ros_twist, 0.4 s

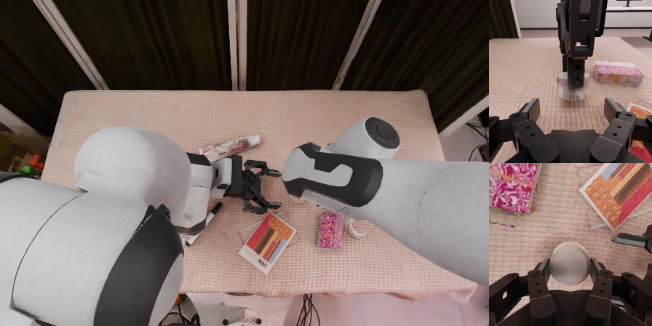R 473 -147 58, -1 25 -97, -19 95 25, 48. L 473 -81 45, 2 -94 -34, -100 -2 0, 78. Camera 212 0 838, 39 1 -92, 4 -100 0

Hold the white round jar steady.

right_twist: {linear: {x: 0.000, y: -0.001, z: 0.000}, angular: {x: 0.00, y: 0.00, z: 0.00}}
right_gripper: {position: 0.008}
left_twist: {linear: {x: 0.000, y: 0.000, z: 0.000}, angular: {x: 0.00, y: 0.00, z: 0.00}}
left_gripper: {position: 0.078}
